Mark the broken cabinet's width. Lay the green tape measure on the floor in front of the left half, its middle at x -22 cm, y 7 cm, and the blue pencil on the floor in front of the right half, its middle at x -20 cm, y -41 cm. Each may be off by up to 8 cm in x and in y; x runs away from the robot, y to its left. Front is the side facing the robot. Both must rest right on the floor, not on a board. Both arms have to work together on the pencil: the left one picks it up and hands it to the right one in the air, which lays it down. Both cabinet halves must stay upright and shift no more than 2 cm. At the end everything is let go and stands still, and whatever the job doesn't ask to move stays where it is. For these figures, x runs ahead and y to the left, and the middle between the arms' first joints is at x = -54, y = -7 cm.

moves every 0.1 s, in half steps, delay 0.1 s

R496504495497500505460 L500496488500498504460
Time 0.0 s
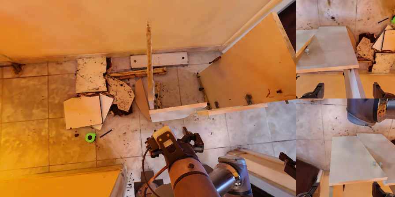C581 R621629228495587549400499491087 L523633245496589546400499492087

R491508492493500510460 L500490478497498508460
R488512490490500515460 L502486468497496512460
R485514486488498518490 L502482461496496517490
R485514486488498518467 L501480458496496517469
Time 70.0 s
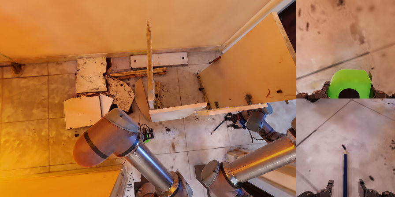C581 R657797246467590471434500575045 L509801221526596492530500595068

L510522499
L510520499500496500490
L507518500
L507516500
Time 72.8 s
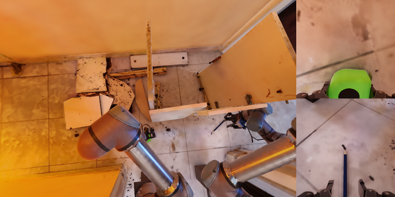C581 R657797246467590471434500575045 L512809221526596493527500596068

L499498502500498500520
L497498501500498500520
L497496501500500500520
L497494501500500500519
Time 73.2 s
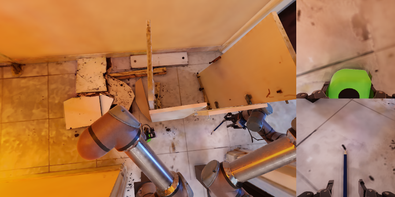C581 R657797246467590471434500575045 L512809222526596493526500597076

L496490500
L493480500
L489470502
L488462504
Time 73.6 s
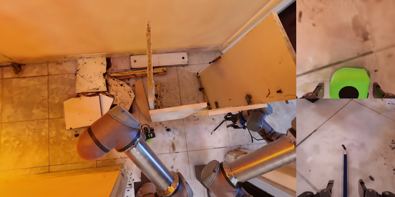C581 R657797246467590471434500575045 L511808222527596493526500597087

L486458503
L485456505
L483454504
L483454504
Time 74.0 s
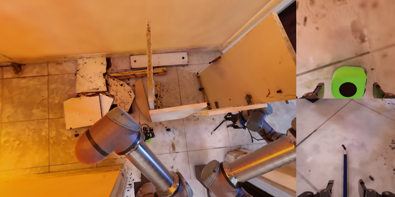C581 R657797246467590471434500575045 L510803222527596493526500597087

L484454502
L489466502
L493478500
L496488500
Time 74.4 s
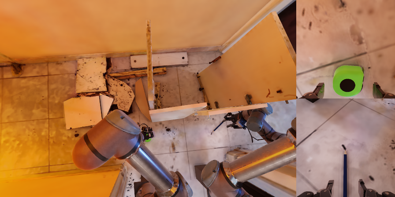C581 R657797246467590471434500575045 L508798223527596493526500597087

L498494499
hold
hold
hold
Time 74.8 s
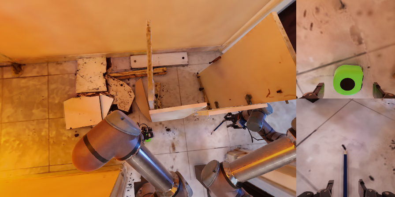C581 R657797246467590471434500575045 L508797223527596493526500597087

hold
hold
hold
hold
